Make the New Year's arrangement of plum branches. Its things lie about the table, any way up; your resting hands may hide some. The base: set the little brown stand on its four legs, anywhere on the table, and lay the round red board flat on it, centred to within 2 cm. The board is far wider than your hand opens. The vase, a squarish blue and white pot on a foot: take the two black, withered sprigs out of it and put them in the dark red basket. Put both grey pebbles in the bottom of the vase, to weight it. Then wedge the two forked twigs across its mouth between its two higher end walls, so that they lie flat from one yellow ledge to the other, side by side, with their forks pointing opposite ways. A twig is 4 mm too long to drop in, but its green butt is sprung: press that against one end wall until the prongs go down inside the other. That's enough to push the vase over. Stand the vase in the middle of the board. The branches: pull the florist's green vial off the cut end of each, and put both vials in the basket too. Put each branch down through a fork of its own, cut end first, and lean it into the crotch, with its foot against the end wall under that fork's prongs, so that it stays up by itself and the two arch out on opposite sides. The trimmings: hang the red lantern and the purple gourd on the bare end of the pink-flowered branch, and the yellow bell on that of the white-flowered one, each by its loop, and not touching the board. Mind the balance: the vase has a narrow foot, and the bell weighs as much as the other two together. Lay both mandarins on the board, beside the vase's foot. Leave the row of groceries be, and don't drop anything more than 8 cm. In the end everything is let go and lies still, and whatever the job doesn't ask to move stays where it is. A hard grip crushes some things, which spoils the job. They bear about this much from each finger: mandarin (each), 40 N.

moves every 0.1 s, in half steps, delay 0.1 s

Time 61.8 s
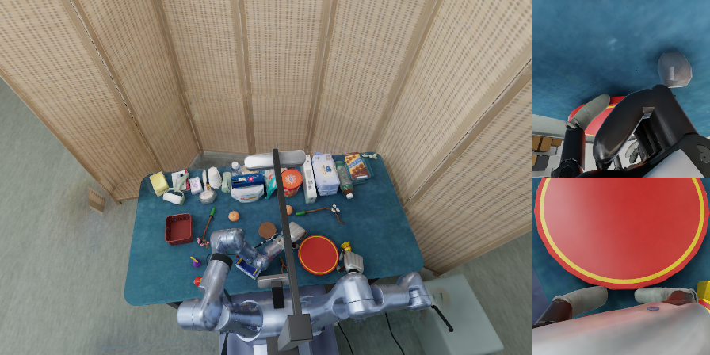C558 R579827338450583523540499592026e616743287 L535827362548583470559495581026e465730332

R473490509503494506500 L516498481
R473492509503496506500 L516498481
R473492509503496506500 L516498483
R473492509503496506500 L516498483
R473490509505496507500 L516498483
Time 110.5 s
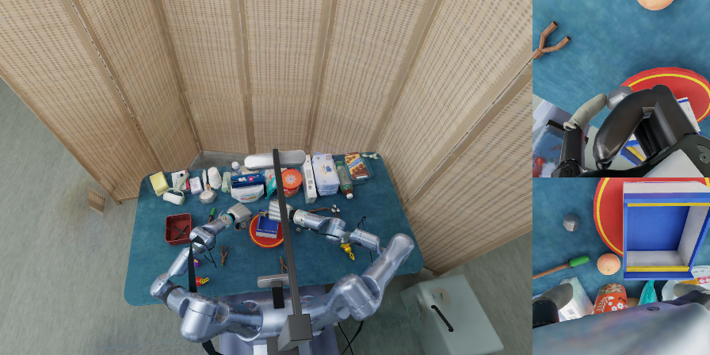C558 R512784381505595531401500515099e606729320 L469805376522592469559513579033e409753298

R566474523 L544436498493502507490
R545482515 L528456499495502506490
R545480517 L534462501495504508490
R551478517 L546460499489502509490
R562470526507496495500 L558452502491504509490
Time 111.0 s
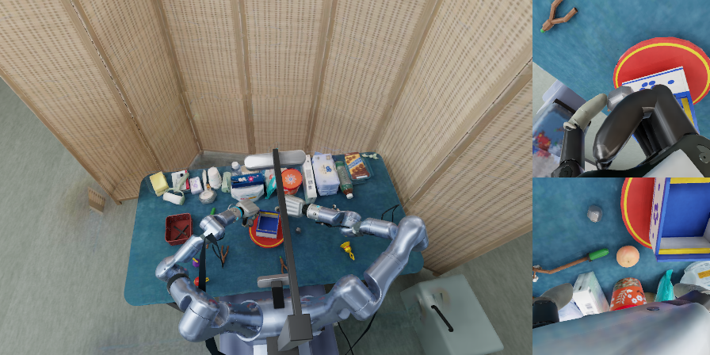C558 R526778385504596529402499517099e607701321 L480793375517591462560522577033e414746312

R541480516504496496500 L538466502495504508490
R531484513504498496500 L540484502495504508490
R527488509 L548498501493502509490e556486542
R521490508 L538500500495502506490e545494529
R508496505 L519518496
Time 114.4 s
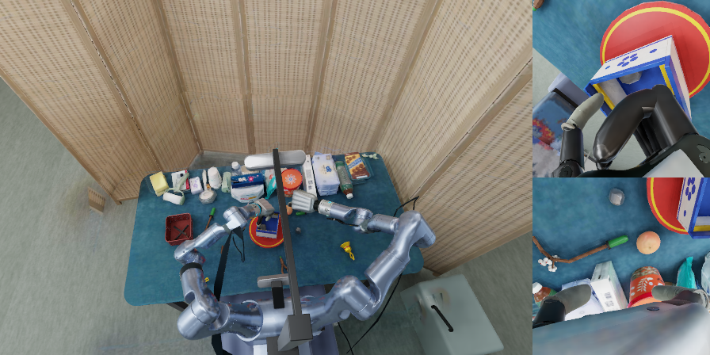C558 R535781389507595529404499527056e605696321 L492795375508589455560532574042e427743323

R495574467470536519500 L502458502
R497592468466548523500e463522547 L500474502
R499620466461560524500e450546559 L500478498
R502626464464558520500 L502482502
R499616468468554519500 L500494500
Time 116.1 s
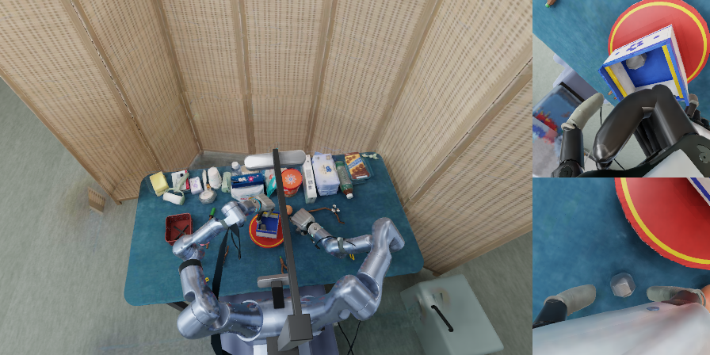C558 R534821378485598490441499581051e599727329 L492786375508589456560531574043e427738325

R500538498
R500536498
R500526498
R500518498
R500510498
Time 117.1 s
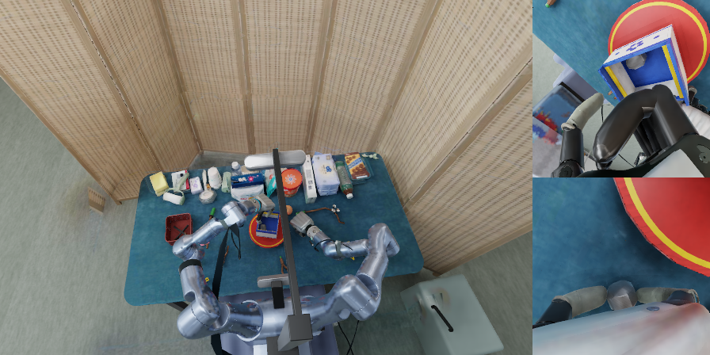C558 R534829378485598490441499581029e598733327 L492786375508589456560531574043e427738325

R500500498500500500476
R500492500
R500482500
R500464502
R500450502
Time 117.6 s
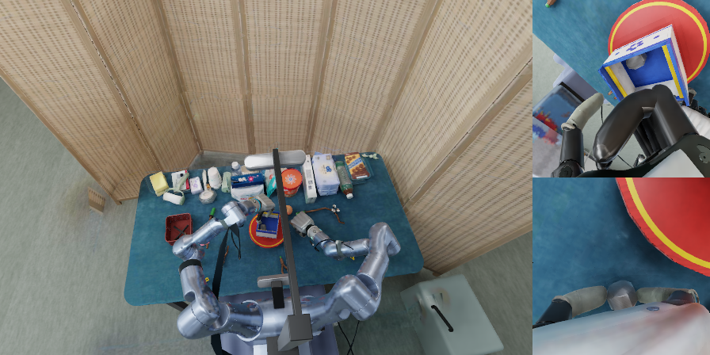C558 R534826377485598490441500581029e598731328 L492786375508589456560531574043e427738325

R500456504
R499468506
R500484504
R498492504
R498496502
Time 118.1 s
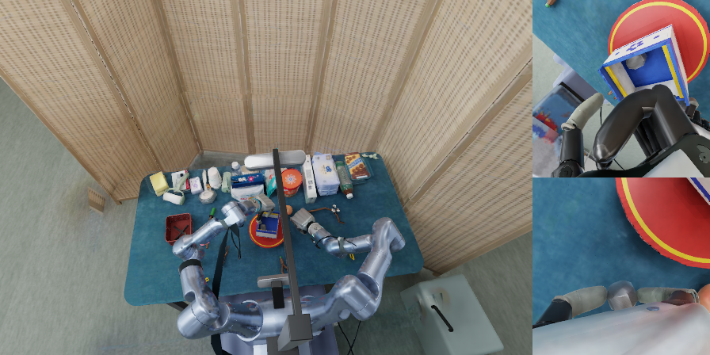C558 R535820378485598490441499581029e599725329 L492786375508589456560531574043e426738325

R498496502
R498496502
R500496502
R500498502
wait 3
R494482501500492498490 L486502503
R488464501502484496490 L474504503
R474428501505468492490 L441506508
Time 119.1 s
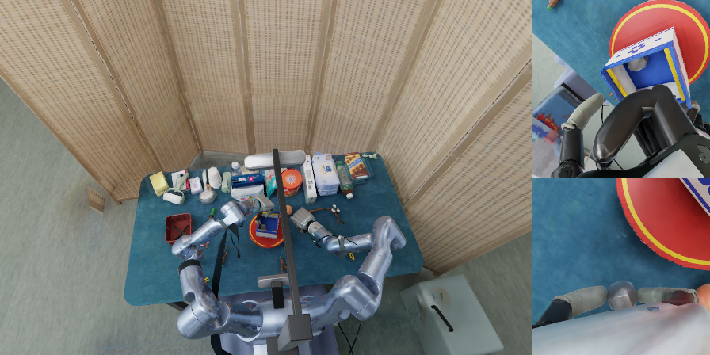C558 R533815378487599490437499577029e599719330 L489787375508589455560532574043e423739323

R462404500505454488490 L419508510
R443396502506444484490 L402512514
R434402499504438480490 L402512514
R424414500504436478490 L400512514
R423426504502436476490 L402512514
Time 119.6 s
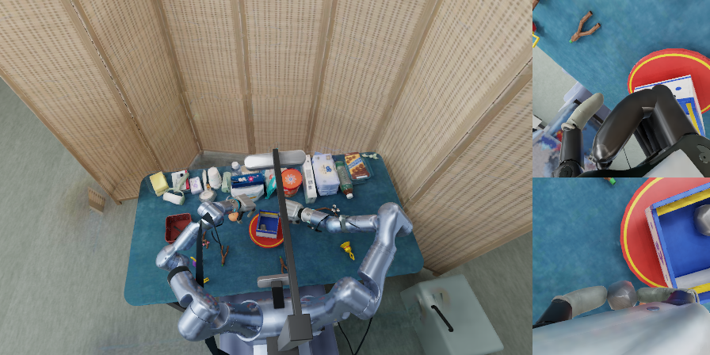C558 R518791378506599492408509538029e593699333 L466790378507589456561531573043e412740315

R423452504501436474490 L429510511
R425470509503438474490 L455506510
R441504502500452478490 L483500504
R456524502500466482490 L492498503
R480542498499482488490
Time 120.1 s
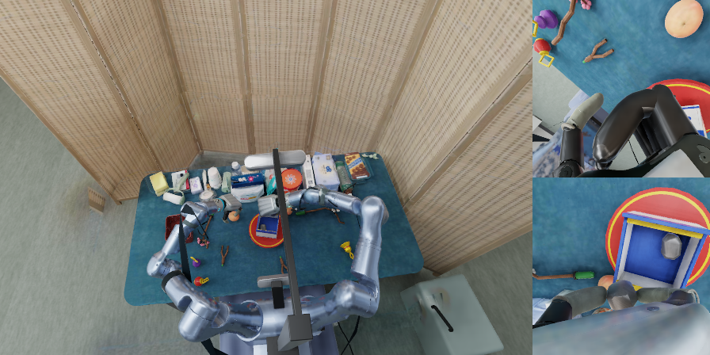C558 R502787381529596503405529492029e580700339 L456792379508589455560531573043e408740310

R490546497498494496490 Le504508498
R500550498e497542506 Le504508498
R502548500e502542504
R502536500
R502524500
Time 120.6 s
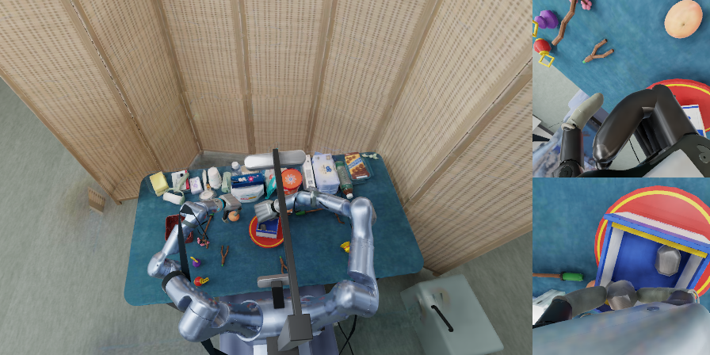C558 R501797380531595504405531489029e575708342 L455792379508589456560531574043e408740310

R502512500
R502504500
R502502500500500500520
R502502500500500500520
R502502500500500500515
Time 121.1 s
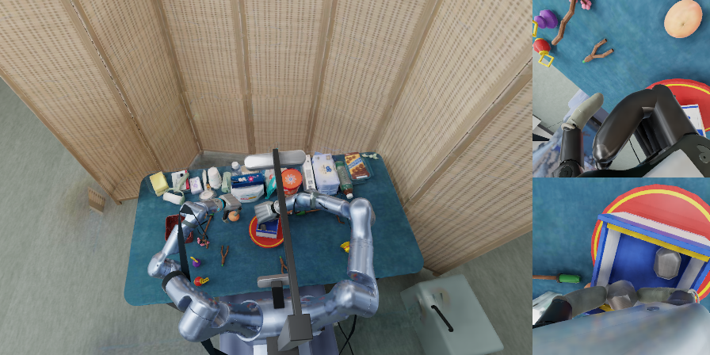C558 R501799380530595504405531489036e575709342 L455792379508589456560531574043e408740310

R500502500500500500505
hold
hold
hold
hold
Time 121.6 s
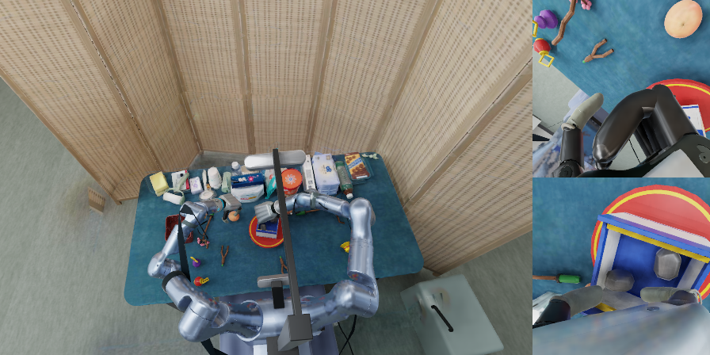C558 R501799380530595504405531489038e575709342 L455792379508589456560531574043e408741310

hold
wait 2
R502488500
R502478500
R500452496
R499432492
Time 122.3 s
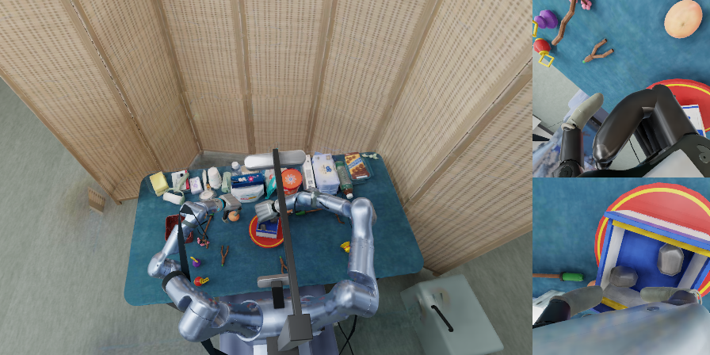C558 R502794380531595503405531490038e577706341 L455792379508589456560531574043e408741310

R505440470499496508500
R514458445499496512500
R514482459499498508500
R510500463501498510500
R512516445499496514500
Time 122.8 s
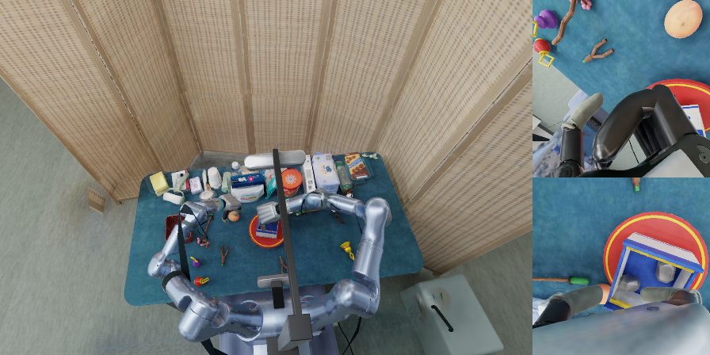C558 R503786371523597505404523487038e586701337 L455792379508589456560531574043e408741310

R515524431497496514500
R509516455499498510500
R510526459499496510485
R511538453499496514485
R514546441494494516494
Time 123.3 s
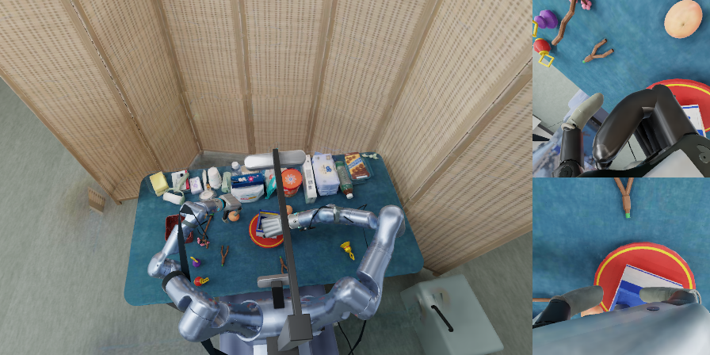C558 R507793357512599504402513482029e597710331 L455792379508589456560531574043e408741310

R508528463497496510500
R509536469497498508500
R512550465499494510500
R519560456495494512500
R511538471495496508500
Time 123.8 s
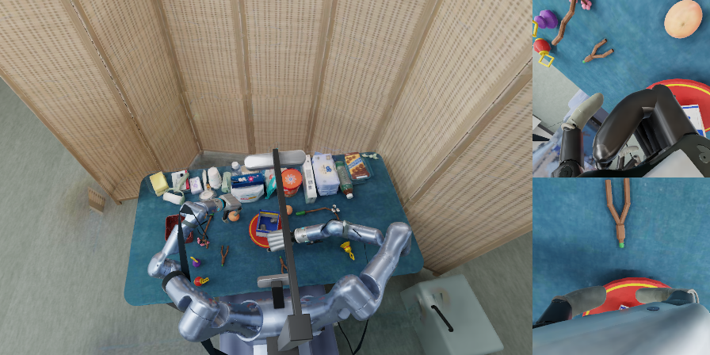C558 R510806347502600504403503476028e605728322 L455792379508589456560531574043e408741310

R508538477495498506500
R506542480497496506500
R508544477495496506500
R506534482497496506500
R505526486
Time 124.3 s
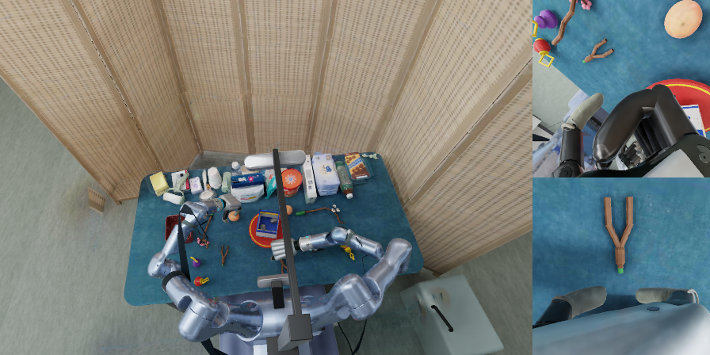C558 R512815343498600503404499473028e607739314 L455792379508589456560531574043e408741310

R503520488
R501510492
R501510492498498502500
R501512494
R501512494
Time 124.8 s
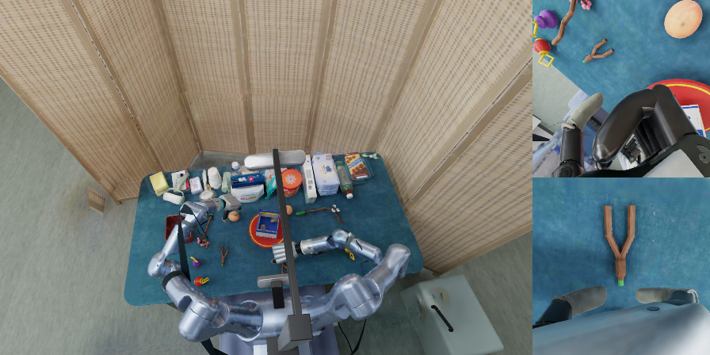C558 R513819342497600502404497472028e606744312 L455792379508589456560531574043e408741310

R501510494498498502500
R503512494
R501510494
R500504496
hold
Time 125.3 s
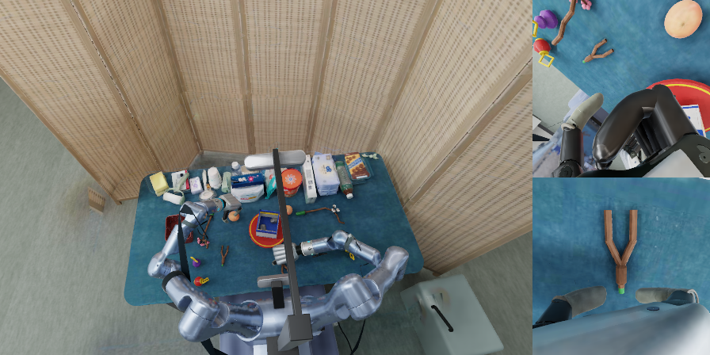C558 R513822341496600502404497472028e605746310 L455792379508589456560531574043e408741310

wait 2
R498504498
R498510498
R500522498
R500534496
R500536496
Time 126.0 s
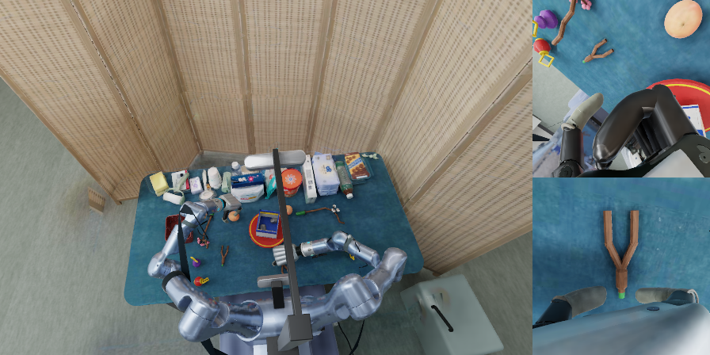C558 R514826341496600502404496472028e604748310 L455792379508589456560531574043e408741310

R498534496
R498524496
R498514496
R500508498
hold
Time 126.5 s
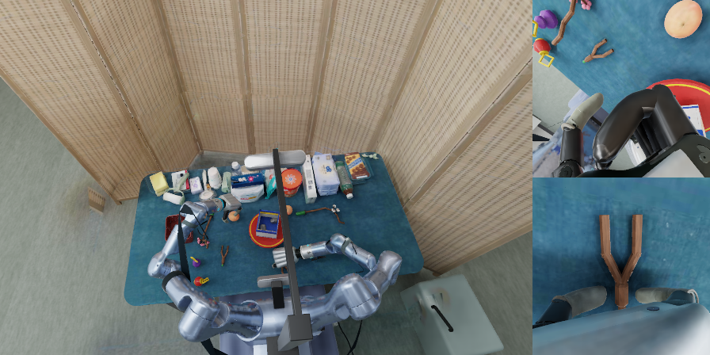C558 R513832340496600501404496472028e601752308 L455792379508589456560531574043e408741310

R500502500500500500487
R500506500500500500487
R500506500500500502495
R498504498
R498502500498500500488
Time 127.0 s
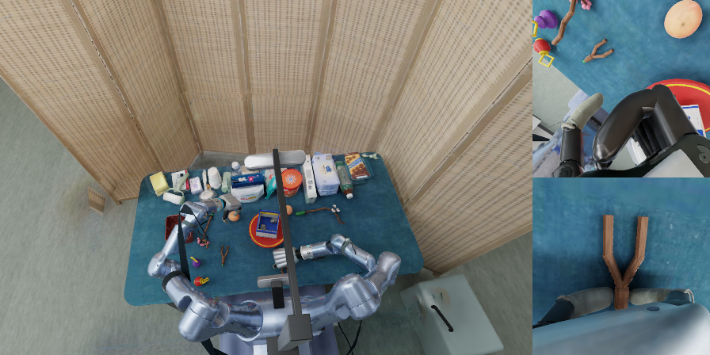C558 R514833340495600501404496472014e600753308 L455792379508589456560531574043e408741310

R500500500500500500489
R500500500500498500492
R500500500500500500492
R500500500500500500492
R500490500
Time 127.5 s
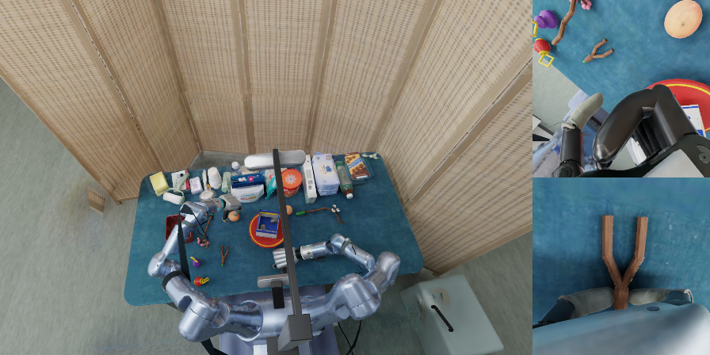C558 R513833340495600501404496472012e601753308 L455792379508589456560531574043e408741310

R500482500
R502466502
R502454502
R502460502
R502474502
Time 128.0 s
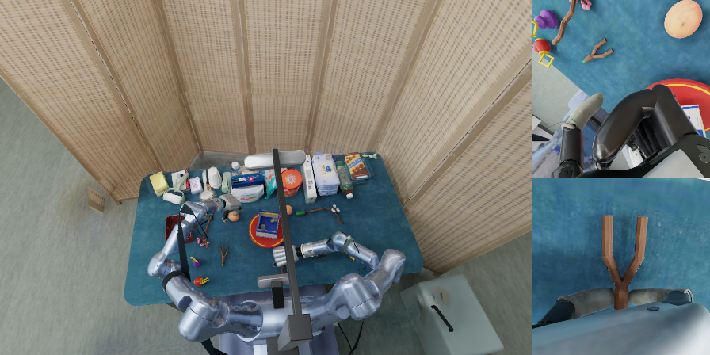C558 R513824340495600500404495472012e604749309 L455792379508589456560531574043e408741310

R502488502
R500496502
hold
hold
hold
R499484506500502500492 L505498494510504499540
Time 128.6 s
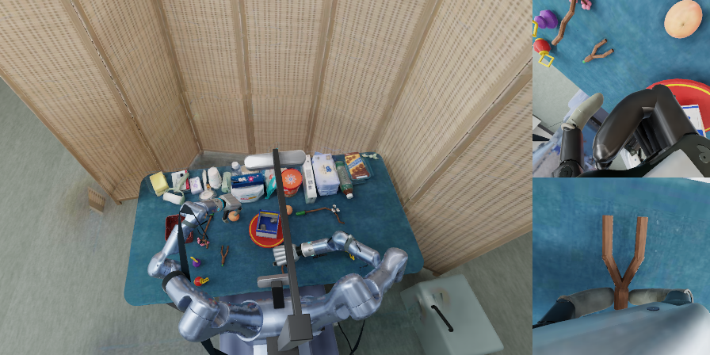C558 R514823340495600501404496472012e606745310 L455792379508589456560531574043e407742307

R499470510500506500492 L507494489520510500540
R498440524498514498492 L517486476536520502538
R499418534498520498492 L523482468552528501524
R495406548500522498492 L528484461556530500511
R495402554496524498492 L528484459556528500500
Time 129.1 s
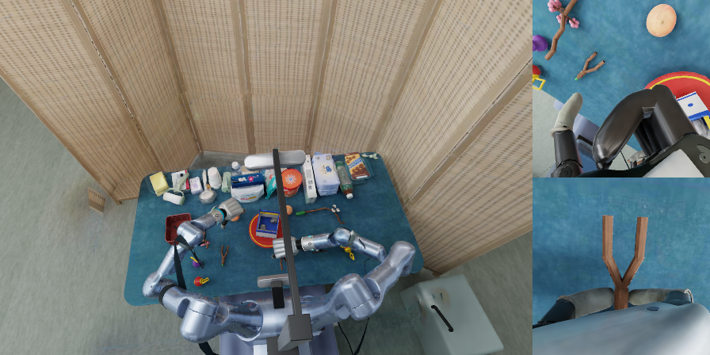C558 R513807346496600497401496486012e608734315 L458789374500599490574507567098e404750290

R489408565496524496492 L530488459558528500500
R485420571496522496492 L530492459559528498500
R478438582494518497492 L526500458555524497500
R471452590492516497492 L518510458556520500500e593550377
R469480591492512499492 L524518456564522502500e638570389
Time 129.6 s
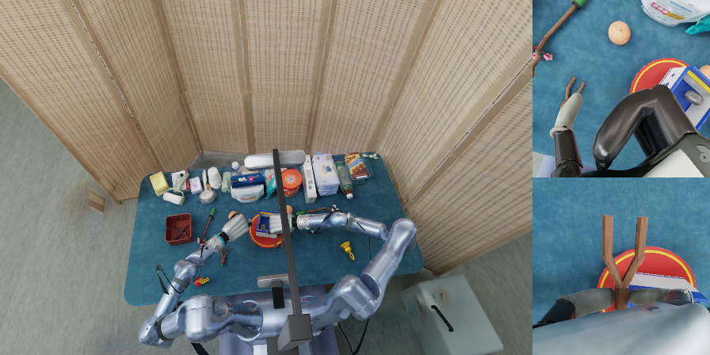C558 R508788366498599490400498507012e603717327 L464787365499592538589484543098e409759261

R470508583490506501492 L537516453574526501500e647568414
R478522556490504501492 L553514455584530502500e629556453
R483518532494502503492 L564514458590532505500e601546490
R491510511 L580522466585534511500e567540529
R496502502 L591534475575534516500e532532558
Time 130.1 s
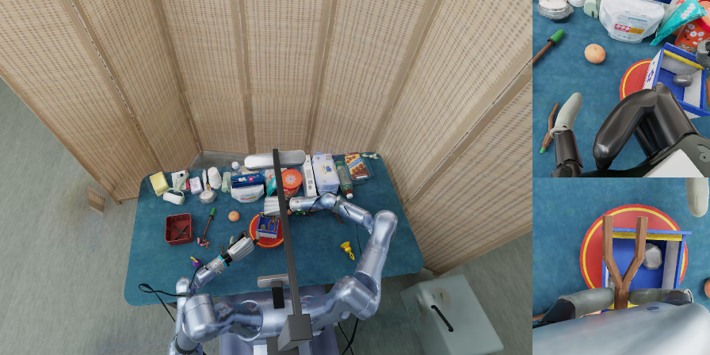C558 R504791380496599485401498511012e594719334 L474793358504559581598481509098e427769253

L597544492550530521500e503520575
L592554505526526523500
L561536512516516520500
L539526510507510513500
L518510506503504506500e486496519
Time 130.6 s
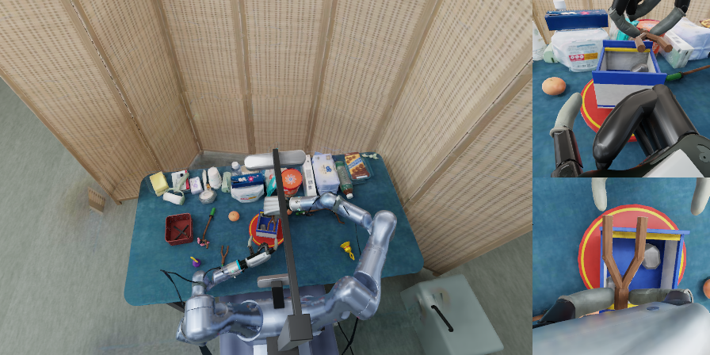C558 R503791379496599484401498511012e593720334 L493802359514533593599500485098e429773266

L506504501e487496507
L500504498
hold
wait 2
L500502504
L501502510
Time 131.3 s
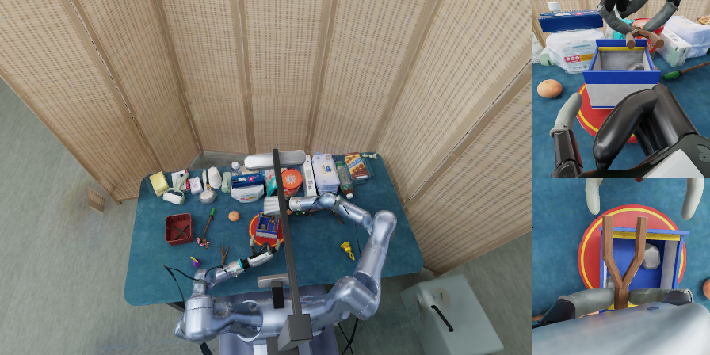C558 R503791379496599484401498511012e593720334 L494802359514533593599500485098e427772269

L500506518
L502508522e485494533
L502508518e479492530
L503516510
L501510512
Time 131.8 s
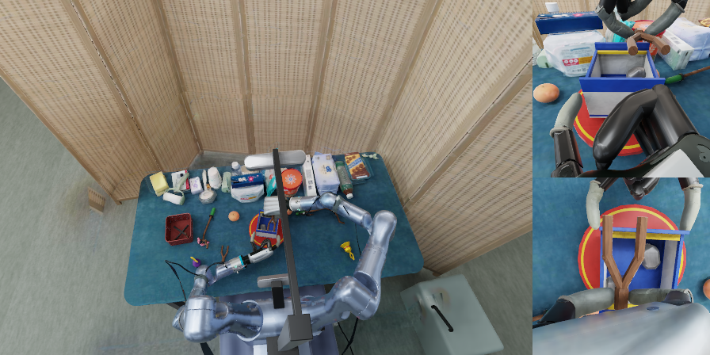C558 R503791379496599484401498511012e593720334 L495804363514533593599500485098e425772274

L501506514
L501506514
L503504510e486492523
L501504510e482490522
L502512500
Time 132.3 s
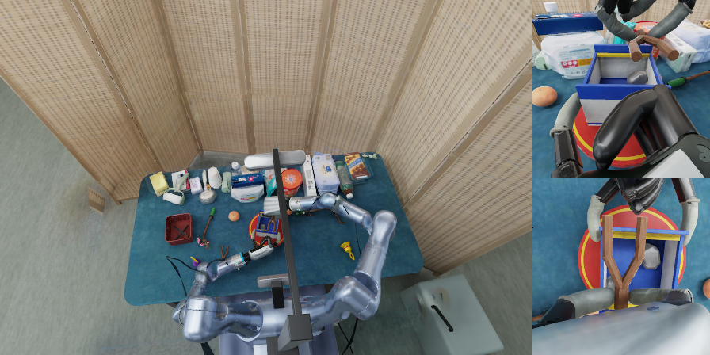C558 R503791379496599484401498511012e593720334 L495804367514533593599500485098e425771278

L500508500
L498502500500500500460
L498502500500500500460
L500500500500500500460
L500500500500500500460
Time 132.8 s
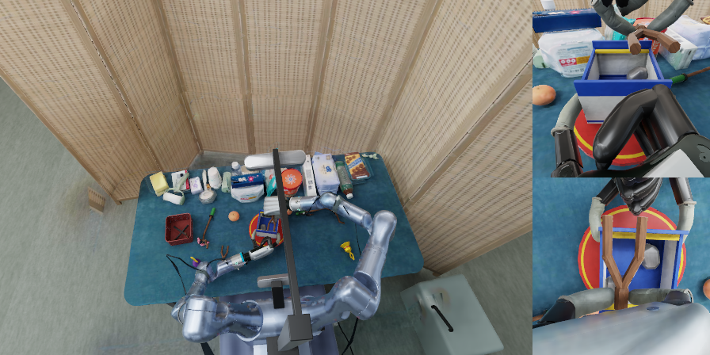C558 R503791379496599484401498511012e593720334 L495805367514533593599500485093e424770280

L500502500498500500460
hold
hold
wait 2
R502506500
R502512500496500502492
